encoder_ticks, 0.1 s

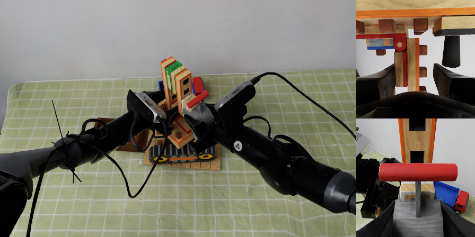R joints 39 83 -43 -2 -18 5, 333 -16 230, 71 63 -33, 67 -75 1, 41. L joints -17 103 -46 40 -50 -24, 403 44 183, 65 -74 -19, 75 66 0, 54. Camera 13 -3 711, 54 5 -84, 1 -100 -5
2490,2997,1559,2023,1844,2105,41,1853,3216,1526,2505,1484,1770,54

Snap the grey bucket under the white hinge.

2490,2997,1559,2023,1844,2106,34,1870,3189,1560,2530,1475,1767,54
